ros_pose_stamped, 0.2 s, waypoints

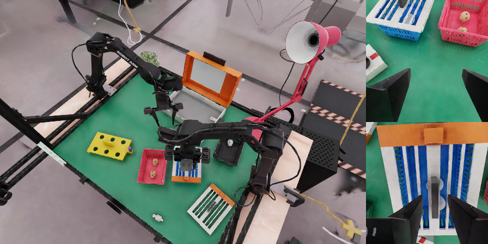R -82 -162 87, 0 0 -100, -48 88 0, 29. L 12 17 97, -53 -51 -68, -69 72 0, 60. Camera -389 -344 914, 46 31 -83, 55 -83 0
right_pose: {position: {x: -0.0818, y: -0.1620, z: 0.0869}, orientation: {x: -0.249, y: 0.969, z: 0.001, w: 0.002}}
right_gripper: {position: 0.0292}
left_pose: {position: {x: 0.0116, y: 0.0165, z: 0.0972}, orientation: {x: 0.342, y: -0.851, z: 0.150, w: 0.369}}
left_gripper: {position: 0.0598}

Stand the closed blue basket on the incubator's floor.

right_pose: {position: {x: -0.0818, y: -0.1621, z: 0.0810}, orientation: {x: -0.250, y: 0.968, z: 0.002, w: -0.001}}
right_gripper: {position: 0.0297}
left_pose: {position: {x: 0.0116, y: 0.0165, z: 0.0971}, orientation: {x: 0.342, y: -0.851, z: 0.150, w: 0.369}}
left_gripper: {position: 0.0602}
